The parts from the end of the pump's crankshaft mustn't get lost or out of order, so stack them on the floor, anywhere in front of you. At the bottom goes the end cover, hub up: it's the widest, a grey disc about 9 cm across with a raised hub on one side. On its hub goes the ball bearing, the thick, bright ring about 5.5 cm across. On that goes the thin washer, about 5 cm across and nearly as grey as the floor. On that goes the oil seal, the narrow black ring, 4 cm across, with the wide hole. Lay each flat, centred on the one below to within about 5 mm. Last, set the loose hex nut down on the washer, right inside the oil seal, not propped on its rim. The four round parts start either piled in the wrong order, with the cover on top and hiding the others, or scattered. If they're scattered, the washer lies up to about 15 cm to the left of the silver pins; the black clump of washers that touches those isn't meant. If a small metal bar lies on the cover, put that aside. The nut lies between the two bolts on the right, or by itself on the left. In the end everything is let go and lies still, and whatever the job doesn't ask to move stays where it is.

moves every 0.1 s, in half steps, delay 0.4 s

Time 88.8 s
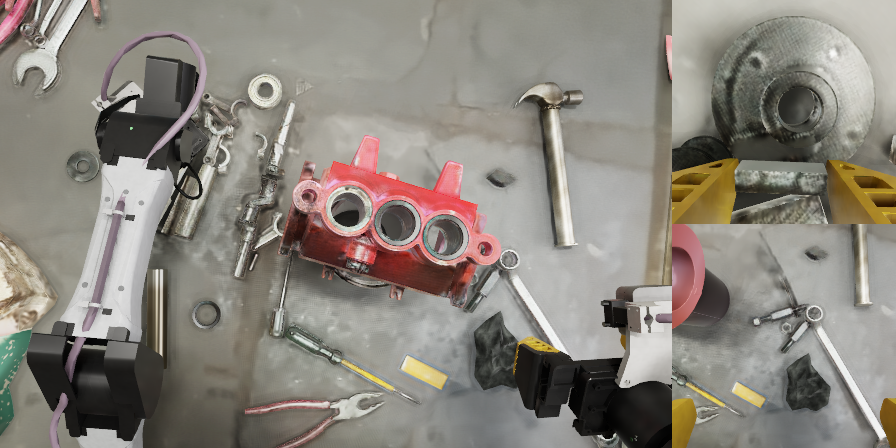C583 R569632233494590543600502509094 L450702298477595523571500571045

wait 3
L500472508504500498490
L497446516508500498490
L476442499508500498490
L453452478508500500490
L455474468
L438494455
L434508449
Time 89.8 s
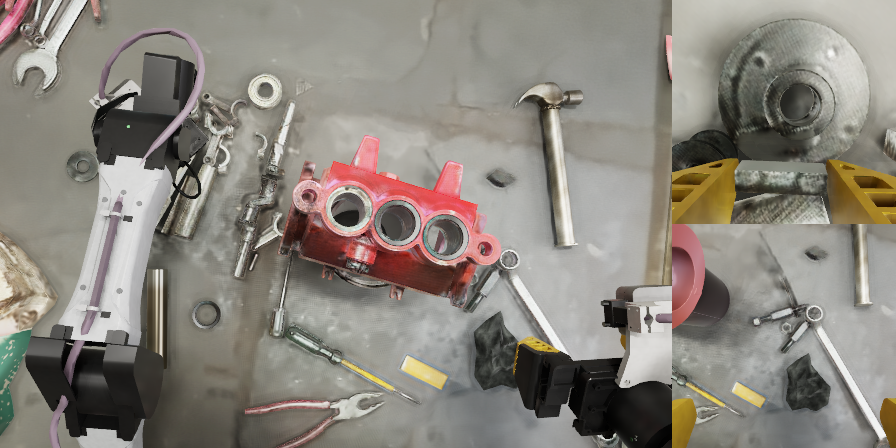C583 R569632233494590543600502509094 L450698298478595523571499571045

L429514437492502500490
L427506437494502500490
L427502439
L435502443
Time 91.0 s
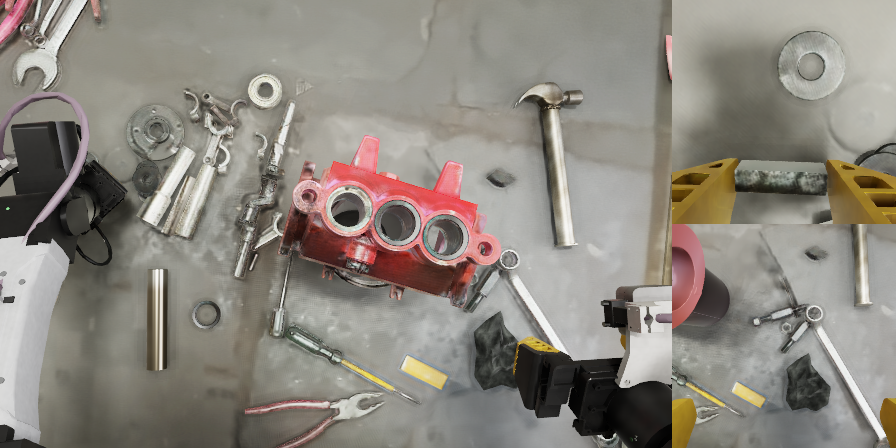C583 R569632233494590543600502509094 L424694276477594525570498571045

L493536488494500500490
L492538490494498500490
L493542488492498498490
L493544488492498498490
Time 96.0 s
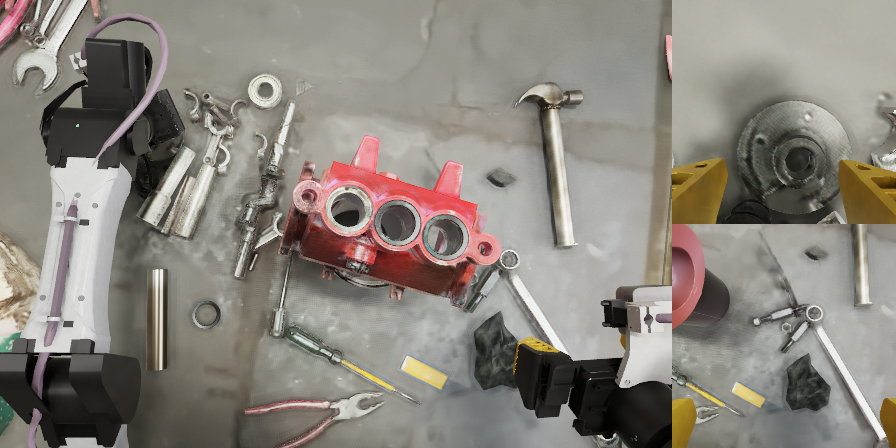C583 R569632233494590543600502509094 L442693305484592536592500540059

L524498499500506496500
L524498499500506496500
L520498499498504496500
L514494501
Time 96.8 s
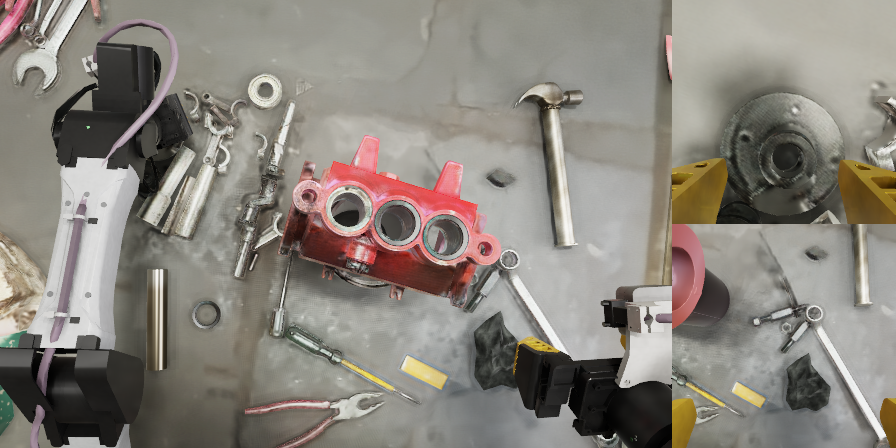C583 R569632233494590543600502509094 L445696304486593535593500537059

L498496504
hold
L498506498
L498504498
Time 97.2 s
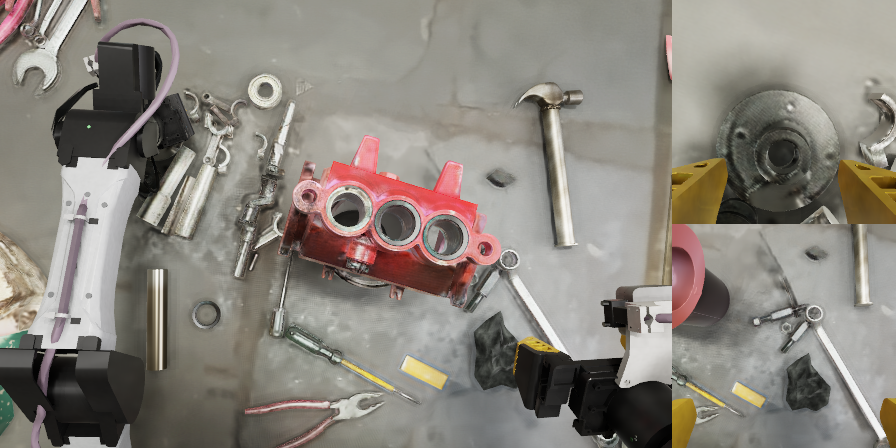C583 R569632233494590543600502509094 L445695305487593536593499536059

hold
hold
hold
L498510500
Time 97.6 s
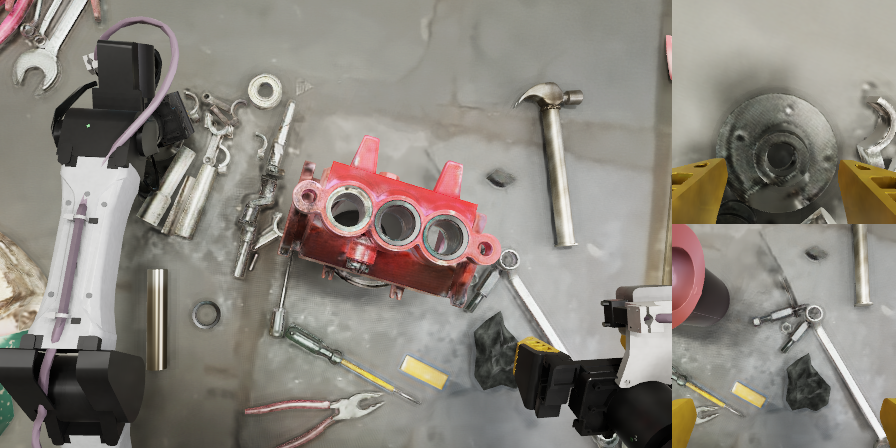C583 R569632233494590543600502509094 L445695305487593536593499536059

L498520500
L498522498
L498532492
L498534490
L496532492
L496534490
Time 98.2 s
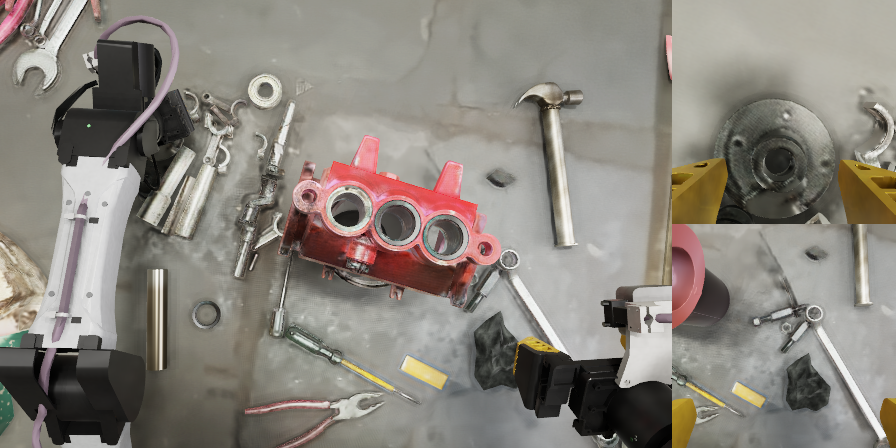C583 R569632233494590543600502509094 L445695306487592537593498536059

L498536490
L499534488
L499532488
L498530490
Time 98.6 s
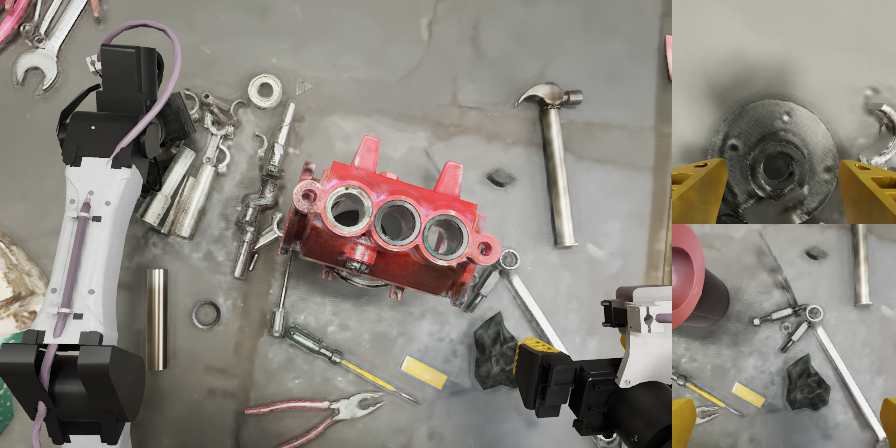C583 R569632233494590543600502509094 L445697306487592538593498536059

L498528490
L498526490
L496524490
L496524490
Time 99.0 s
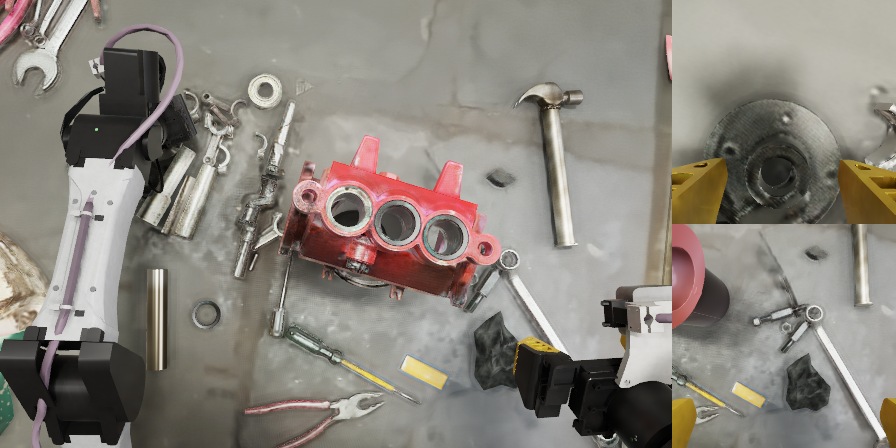C583 R569632233494590543600502509094 L445699306487592538593498536059

L498522490
L498522490
L498516492
L498510496
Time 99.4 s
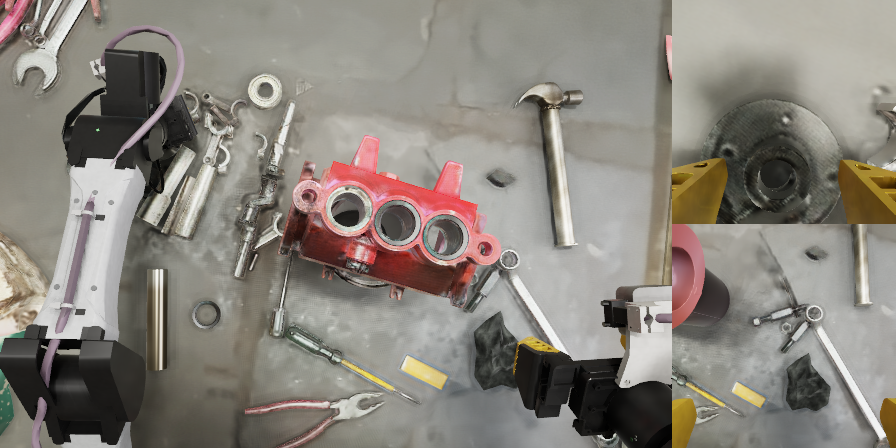C583 R569632233494590543600502509094 L445700306487592537593498536059

L500504498
hold
hold
hold
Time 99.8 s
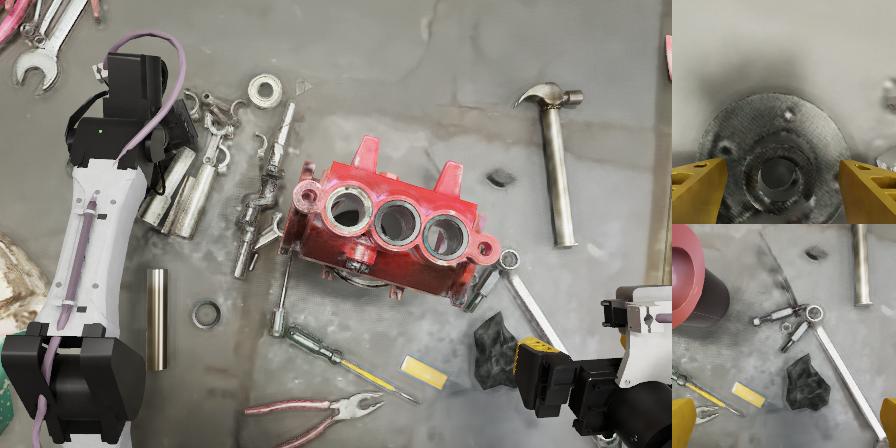C583 R569632233494590543600502509094 L445702305487592536593499536059

L498500500500500500462
L500500500500500500462
L500500500500500500482
L500500500502500500485
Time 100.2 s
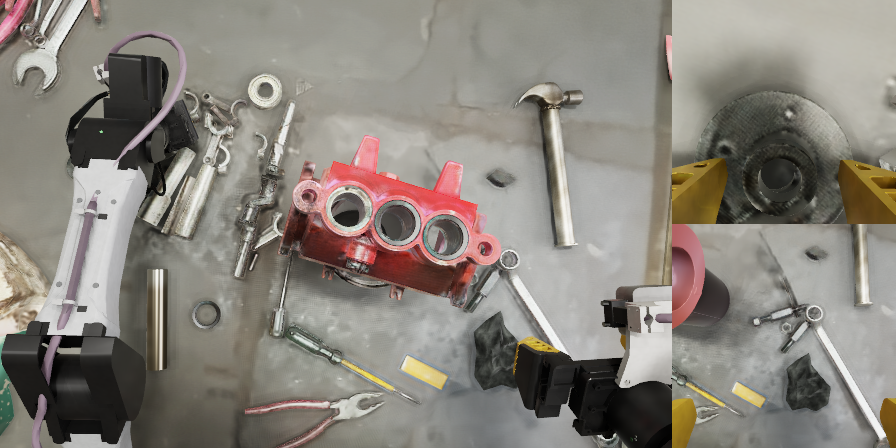C583 R569632233494590543600502509094 L445703305487593536593499536059

L500500500502500500485
L500500500500500500485
hold
hold
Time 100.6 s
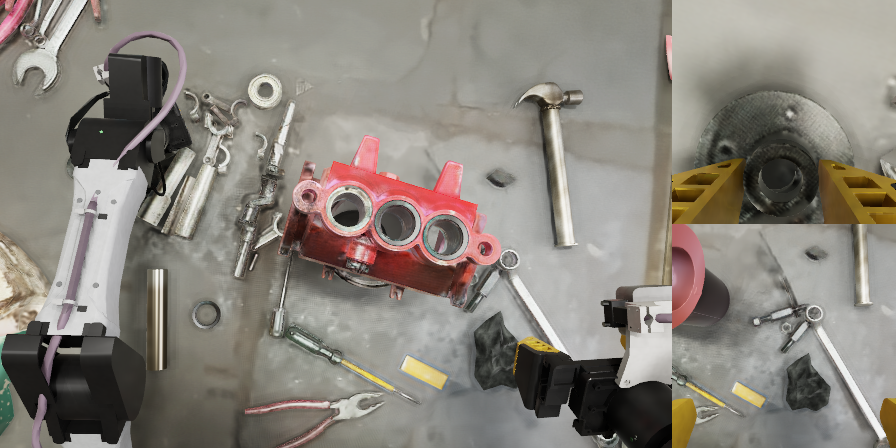C583 R569632233494590543600502509094 L445703305487593536593499536037

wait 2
L494498502
L486498501
L484498503
L482498503
L480498505
L474496505
L470496507
L468496507
L472496505
L478496505
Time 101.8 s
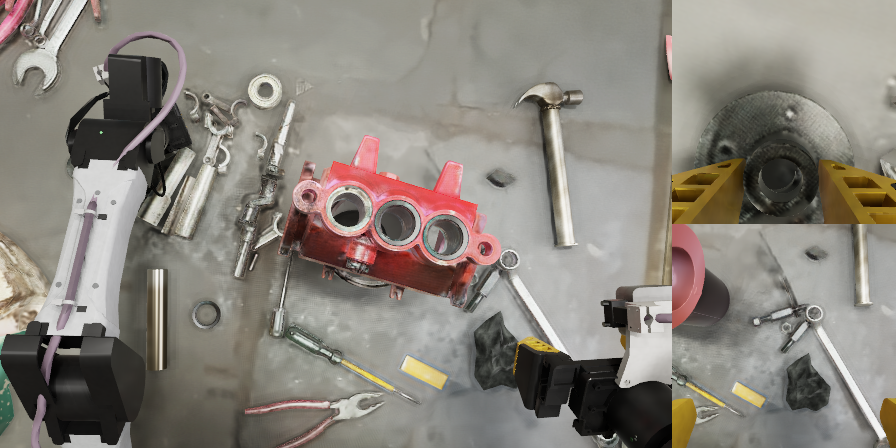C583 R569632233494590543600502509094 L445703305487592536593499536037

L480496503
L480496505
L480496503
L484496503
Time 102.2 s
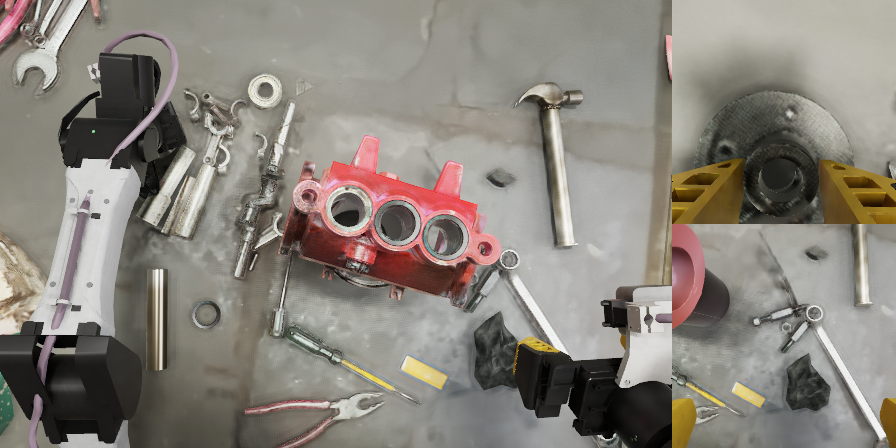C583 R569632233494590543600502509094 L443703305488593536593498536037

L490496502
L496496502
L500496502
L502496502
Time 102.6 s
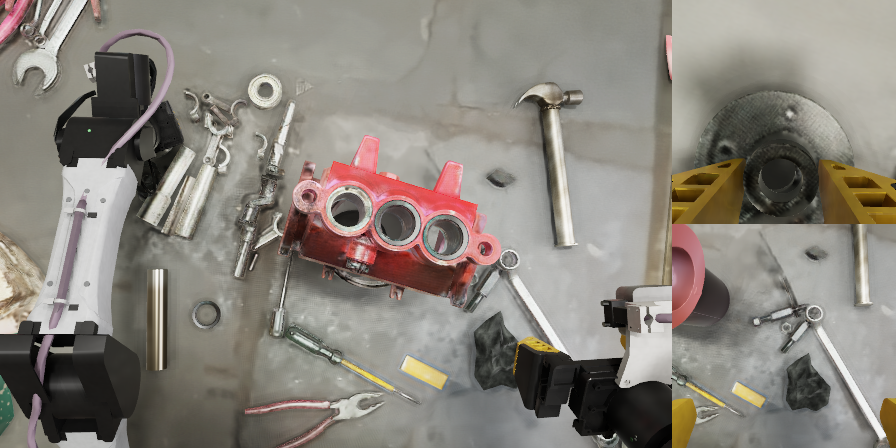C583 R569632233494590543600502509094 L442703306488593536593498536037

L502496502
L502496502
L502496502
L500496502
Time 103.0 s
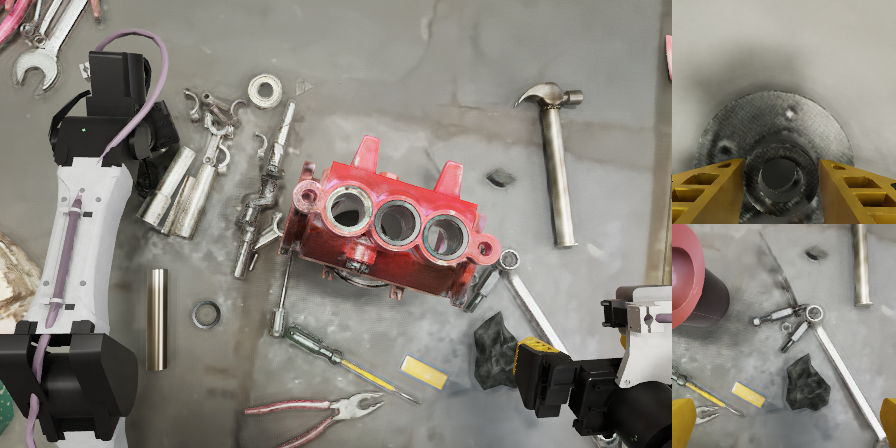C583 R569632233494590543600502509094 L441703306488593536593498536037

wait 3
L502468510506500500490
L501440518510500500490
L510430492510506500490
L520434463508512500490
L524442449504512500490
L531434443508516498490
L537436438510516498490
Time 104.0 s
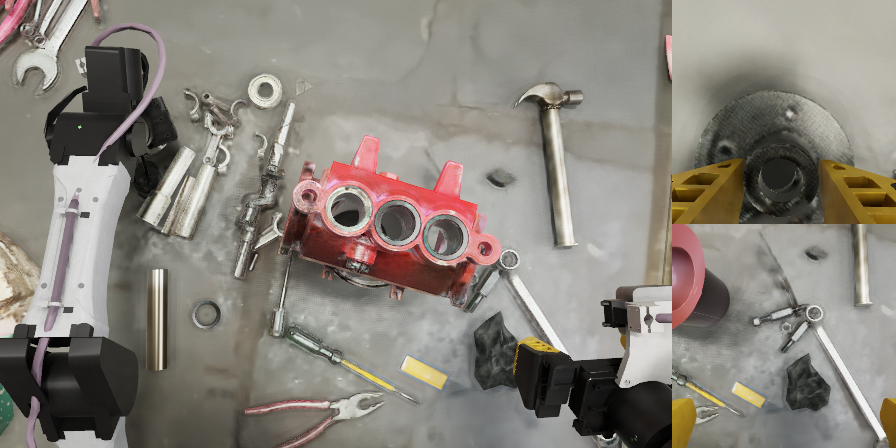C583 R569632233494590543600502509094 L441699307487592537593498536037

L546450420506520498490
L545458440506518496490
L545464436506518496490
L547470428504520494490
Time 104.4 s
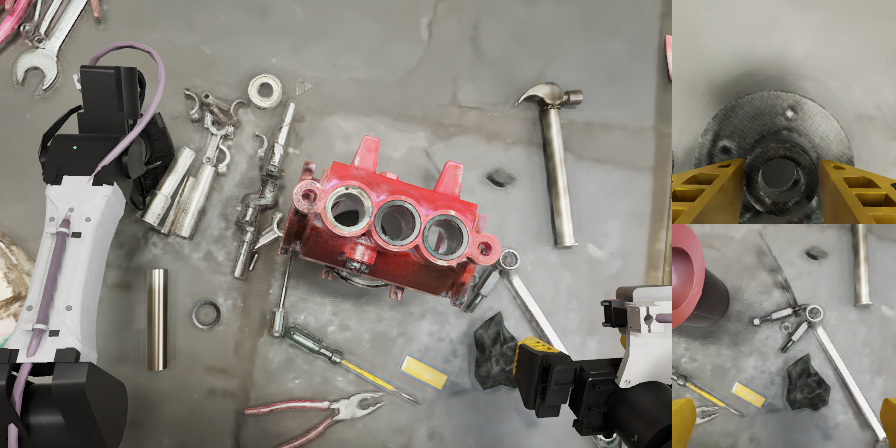C583 R569632233494590543600502509094 L441697298487592536594500533037

L552470414504522494490
L547468434504518494490
L547470434504518494490
L547472428506518492490
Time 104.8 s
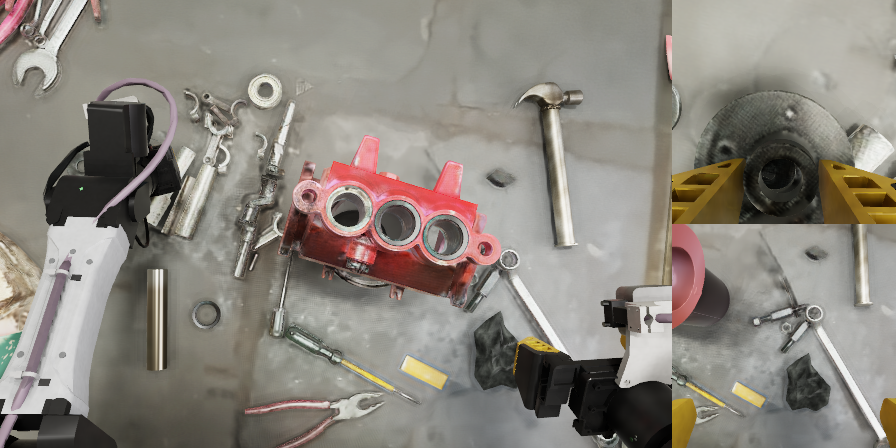C583 R569632233494590543600502509094 L444695287488592537596501527037

L550474414504520492490
L545472434506518492490
L545474436506518492490
L545480426504520494490
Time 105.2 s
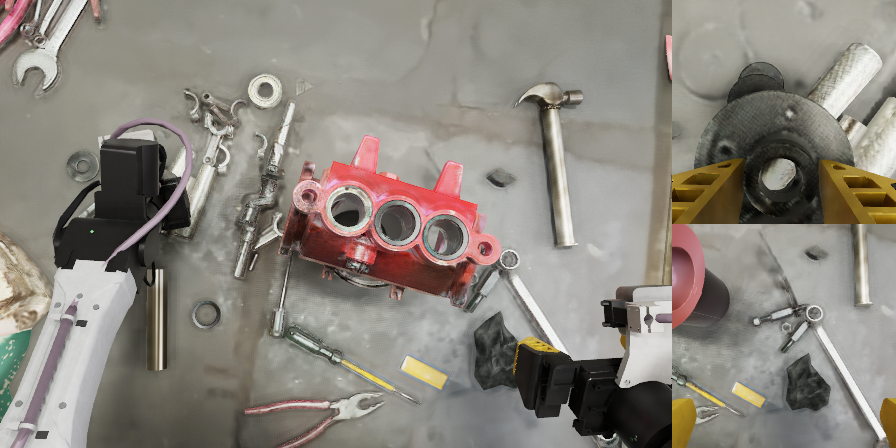C583 R569632233494590543600502509094 L449694276491592537598502520037

L548482410502522494490
L543480434506518492490
L541480434506518492490
L543486426504518492490
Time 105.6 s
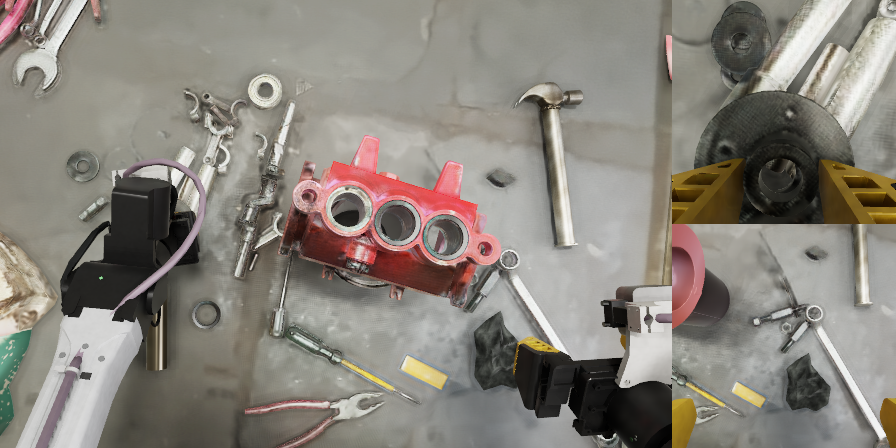C583 R569632233494590543600502509094 L453693265494592538599501514037

L548488410502520494490
L541488430504516492490
L537488430504516492490
L538492420502516492490
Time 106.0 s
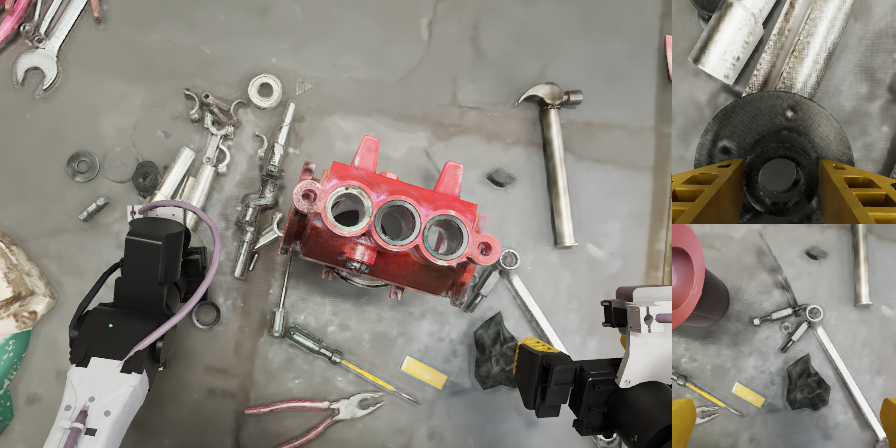C583 R569632233494590543600502509094 L458692254496592538600501506037

L544494408500518494490
L535494428500514494490
L531498427500512494490
L532500419500512494490
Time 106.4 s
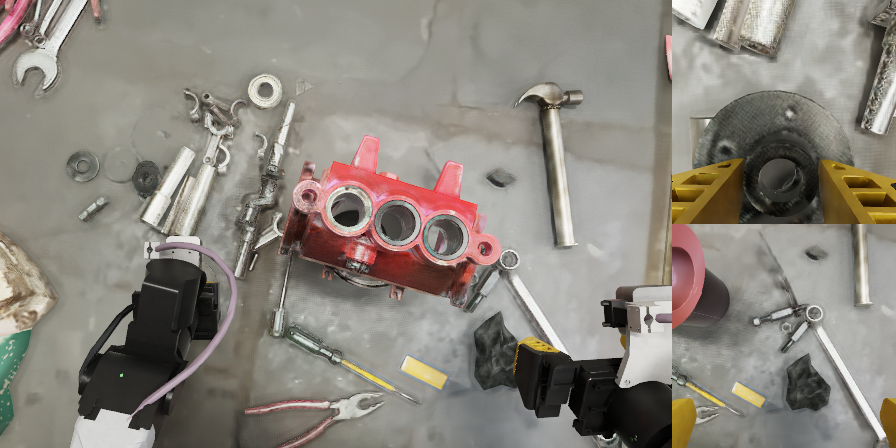C583 R569632233494590543600502509094 L462691243500592539600501498037

L536500404500514494490
L525500429500508494490
L519514435500508494490
L517528435500508496490
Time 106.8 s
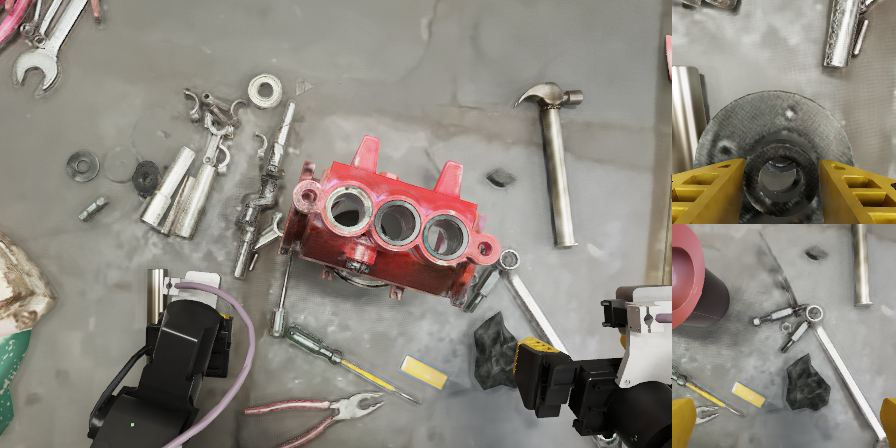C583 R569632233494590543600502509094 L467690231503592538599501489037

L519532433500510496490
L512534456502506496490
L505536476
L499538482
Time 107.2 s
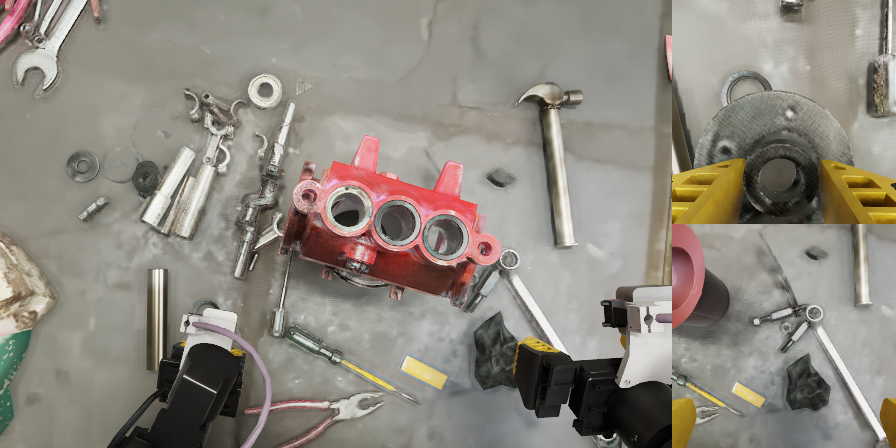C583 R569632233494590543600502509094 L472691220507592537598500481037

L499538482
L497536480496500500490
L497532480
L499530482
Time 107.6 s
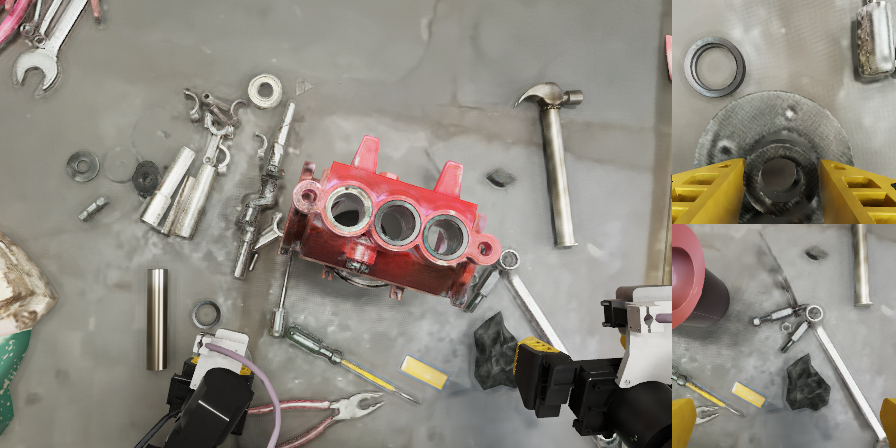C583 R569632233494590543600502509094 L474695216510592538597499476037

L499530482
L497530480
L497526480
L499520482
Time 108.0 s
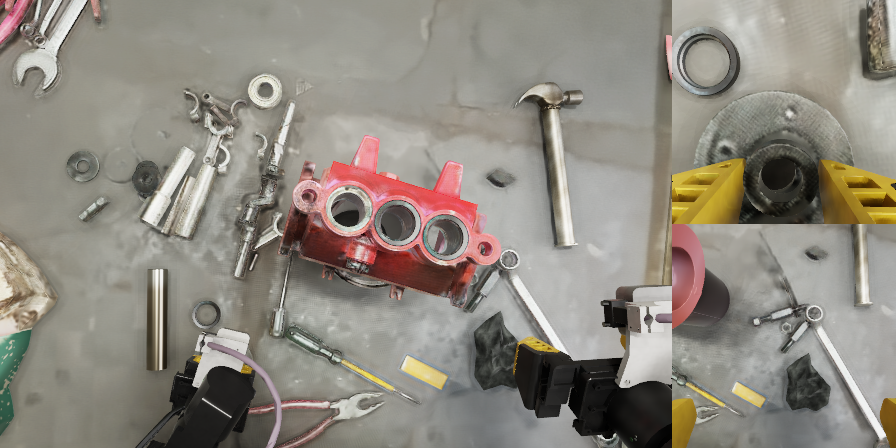C583 R569632233494590543600502509094 L474699215510592538597499477037

L499516482
L499514482
L499512482
L499512484
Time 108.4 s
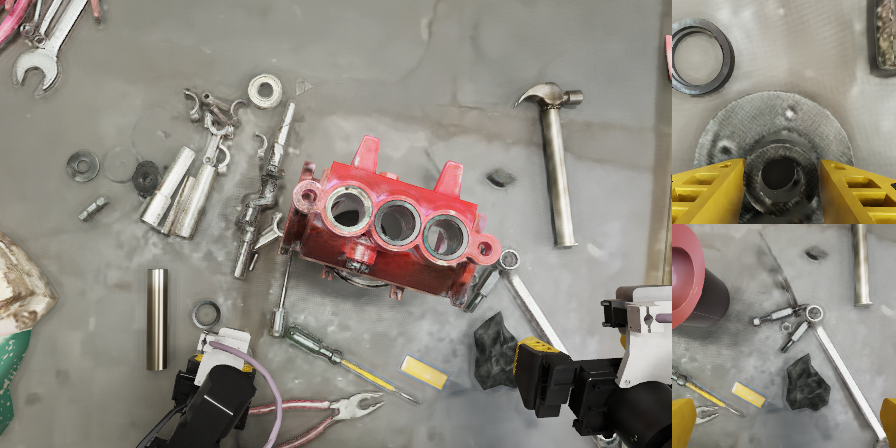C583 R569632233494590543600502509094 L474702215510592538597499476037

L499512484
L499508488
L498506490
L498506490
L500506490
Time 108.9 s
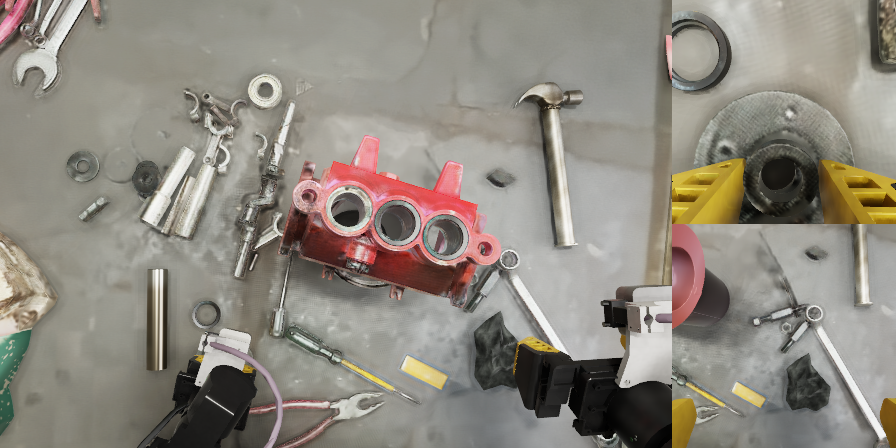C583 R569632233494590543600502509094 L474703215510592538597500476037

L500506490
L500506490
L500506492
L500506492
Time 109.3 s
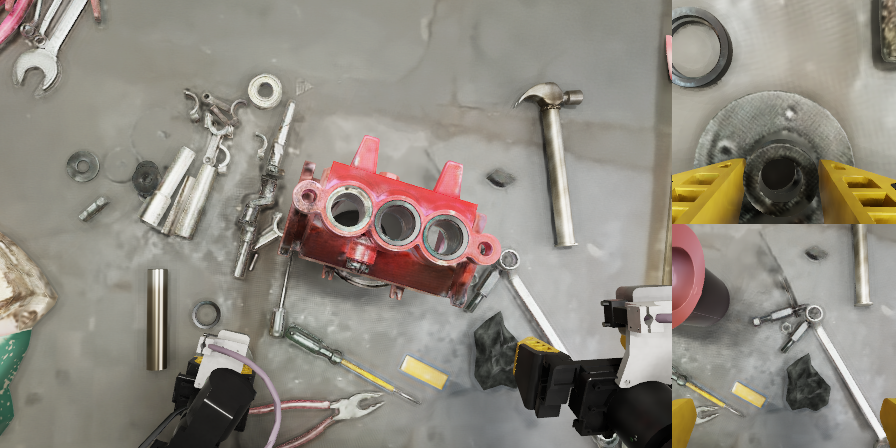C583 R569632233494590543600502509094 L474703214510592539597499477037

L498504492
L498504494
L498504494
L500504496
L500504496
L500504496
L500504496
L500504496
L500502496
L500502496
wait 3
L500502498498502500529
L500502498498502500529
L504500500498502498519
L518504495494506492500
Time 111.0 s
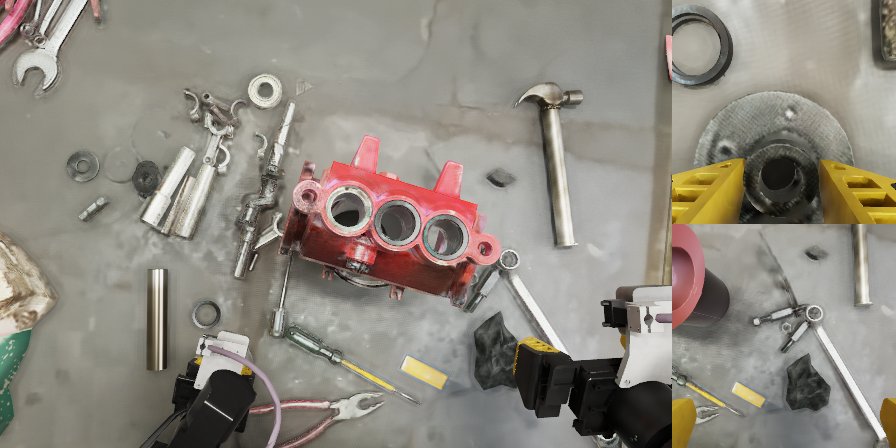C583 R569632233494590543600502509094 L474703214510592539597499478037

L518504495496506492500
L518504495496506492500
L524476507498506490500
L529446517503506488500
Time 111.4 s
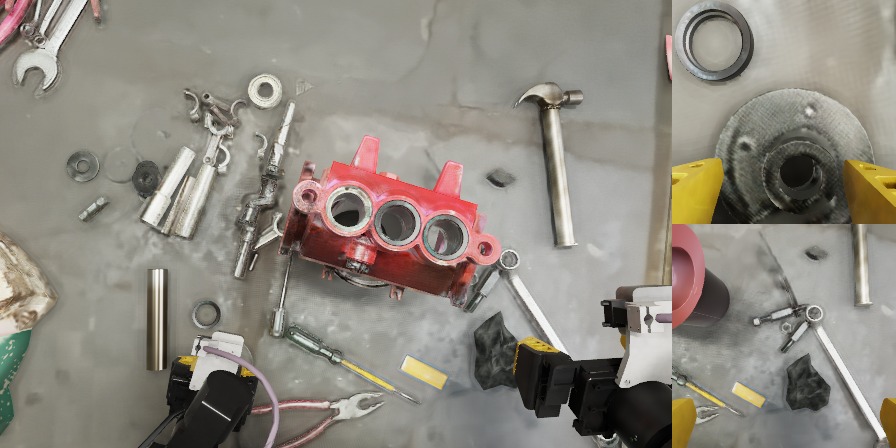C583 R569632233494590543600502509094 L471703214506591540598503479064

L528420547507510486500
L522394587519510485500
L516398627529512485500
L506422636531514489500
L498446630526516493500
L499452606522514495500
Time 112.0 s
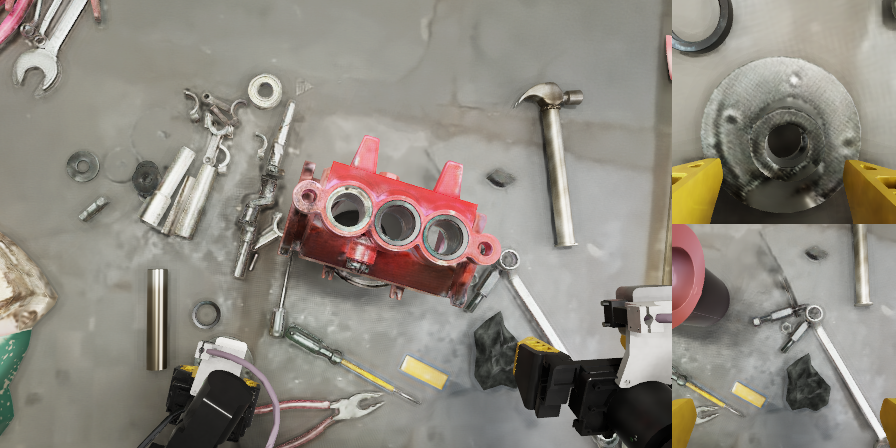C583 R569632233494590543600502509094 L473701211509595531597499475064

L499446610526514493500
L497444622528512493500
L492444638528512493500
L495446616526510495500
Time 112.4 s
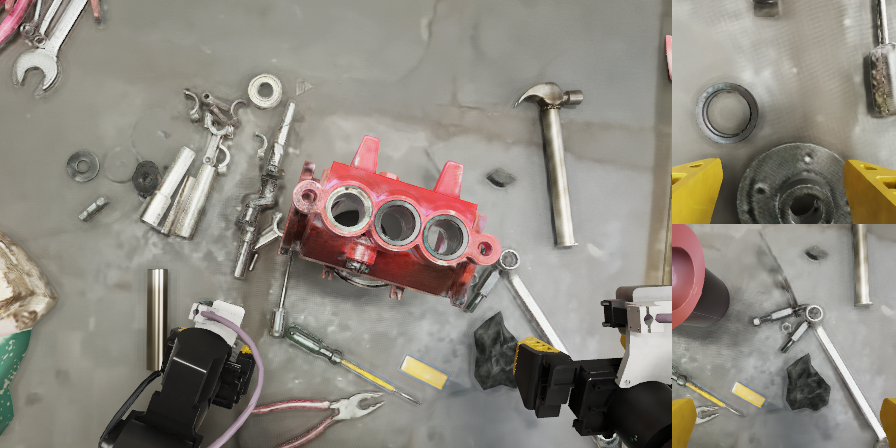C583 R569632233494590543600502509094 L472696225516593534595495469064

L493446616528512495500
L491446622528512495500
L484444639528512495500
L487446616528508497500
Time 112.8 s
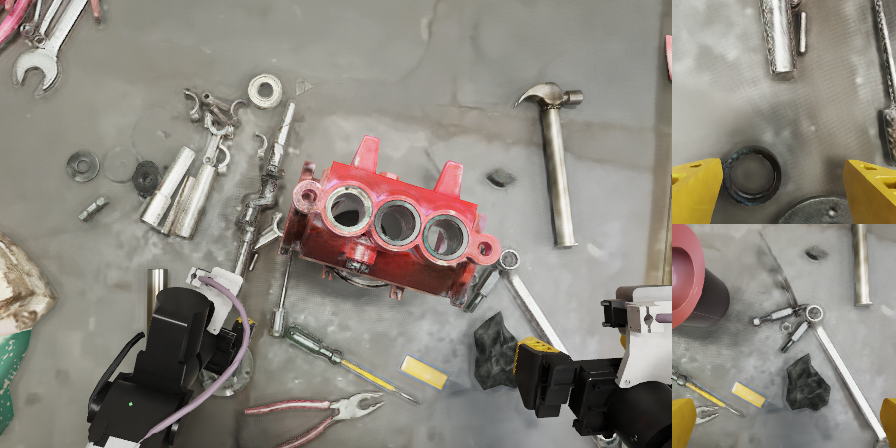C583 R569632233494590543600502509094 L472695236521591535592493462065

L491446616528510497500
L495448622528510497500
L490448640528510495500
L489450614526506497500
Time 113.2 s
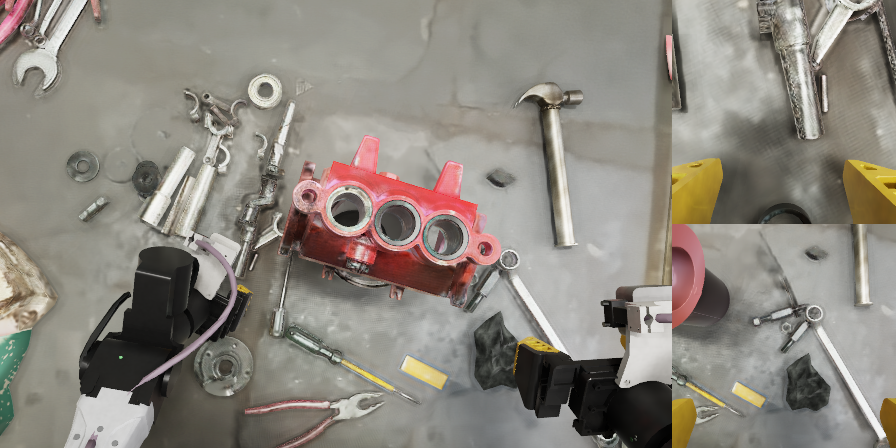C583 R569632233494590543600502509094 L471695248527589536589491456065

L495448612526508497500
L503450620526510497500
L506450634526510497500
L499454608524506497500
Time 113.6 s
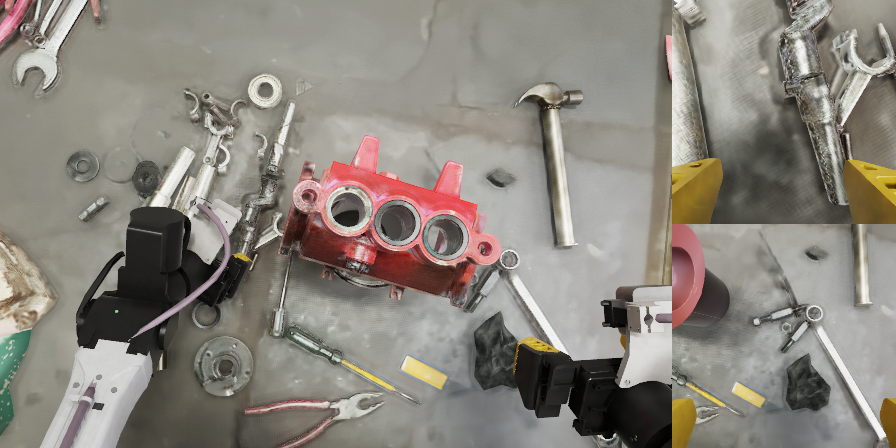C583 R569632233494590543600502509094 L471695260532587537586491449065

L499454606524506497505
L501452614524506497505
L502452630526508497500
L497454606524506497500
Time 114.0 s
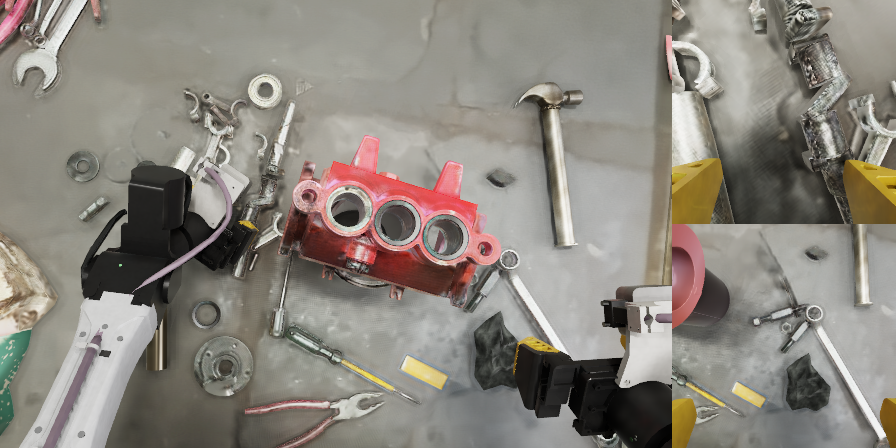C583 R569632233494590543600502509094 L474694272536585538582491443065

L497454606524506497500
L499452612524508497500
L502452628526508497500
L495454602524506497500
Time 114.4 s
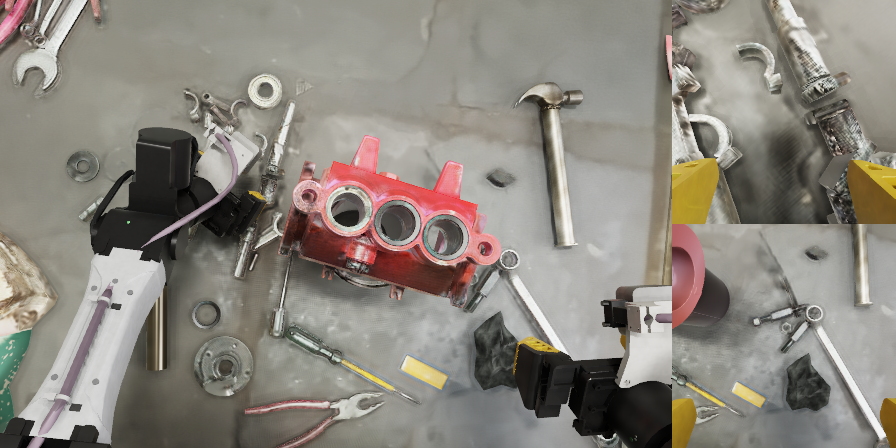C583 R569632233494590543600502509094 L477695284541583539578491438069

L495456602526506497500
L495454604524508495500
L497456610526508495500
L496464596524506497500
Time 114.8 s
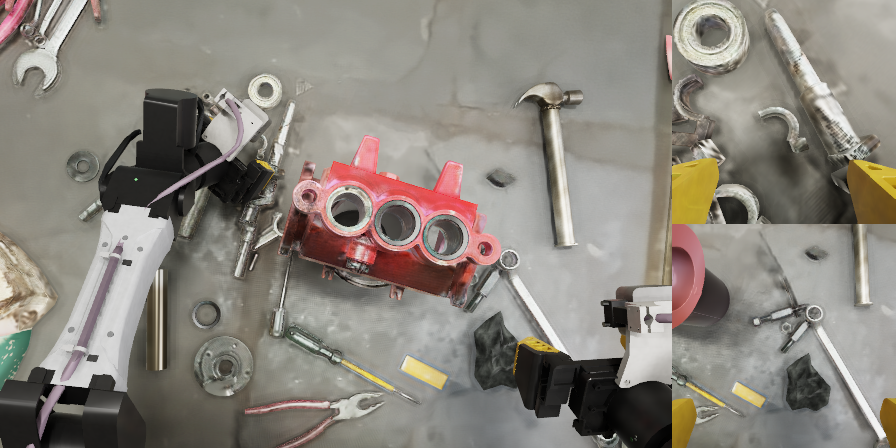C583 R569632233494590543600502509094 L480695296545581538573491433069

L494468580522502499500
L493468570522500499500
L493466564520498499500
L491464556518496499500
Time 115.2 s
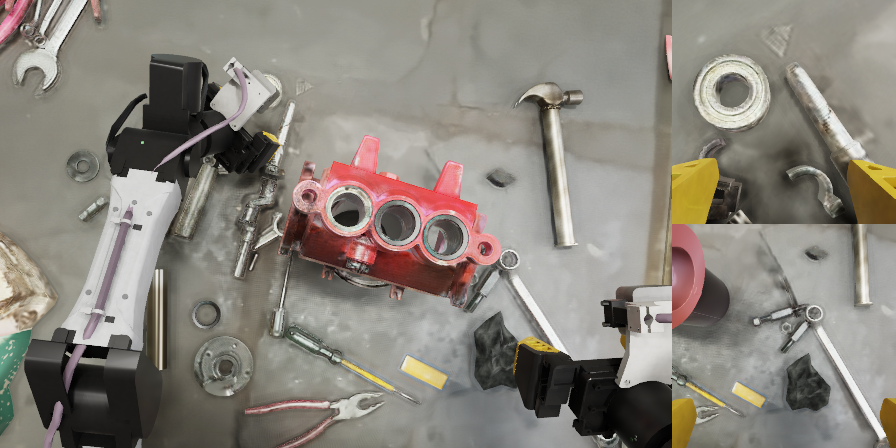C583 R569632233494590543600502509094 L483695307550578538569491428069

L492466548518496501500
L492468544518496501500
L490470542518496501500
L490474542518494501500
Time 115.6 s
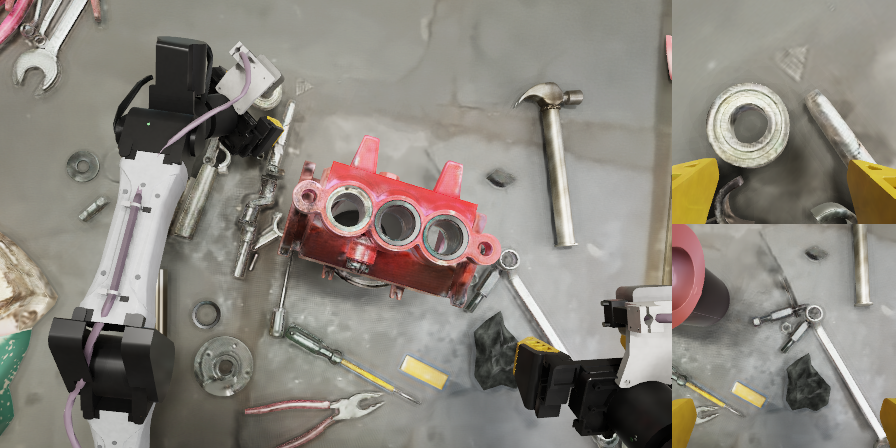C583 R569632233494590543600502509094 L484697313551577538567492426069

L490474540516494501500
L488468540518494501500
L488462538518494501500
L488460536516494501500
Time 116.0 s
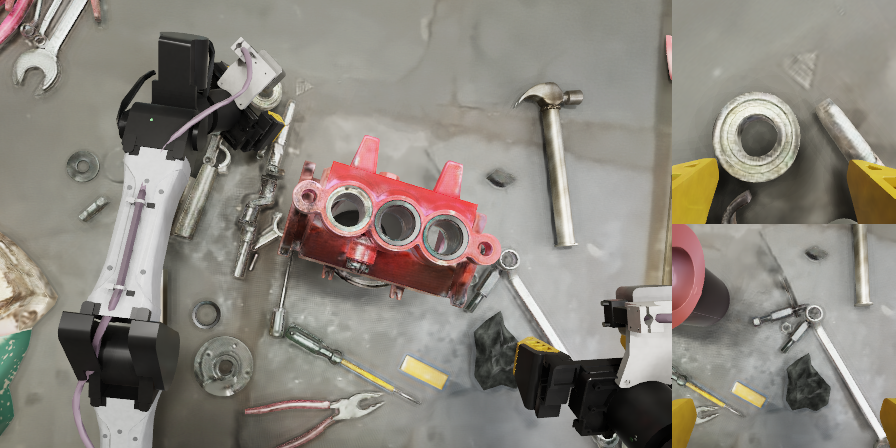C583 R569632233494590543600502509094 L484699315552577538567492426069

L488460534516494501500
L488460534516494501500
L488460534516494501500
L489464530514494501500
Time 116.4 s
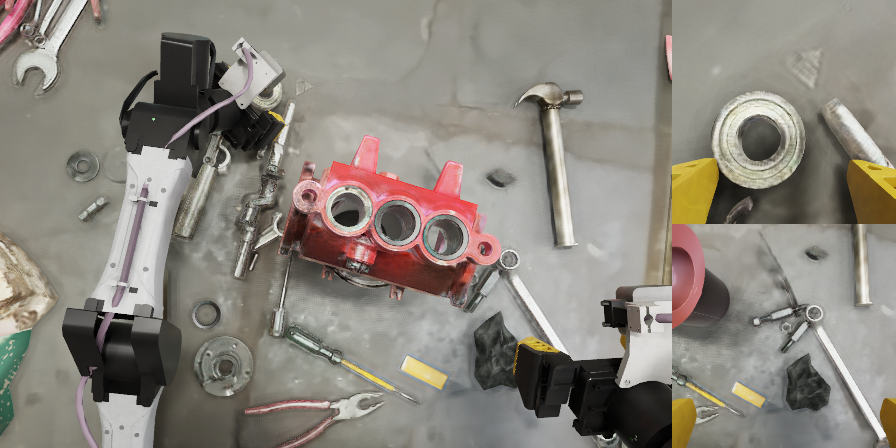C583 R569632233494590543600502509094 L485700316552577538567492426069

L489478520510494502500
L490496510
L492502502
L494502498
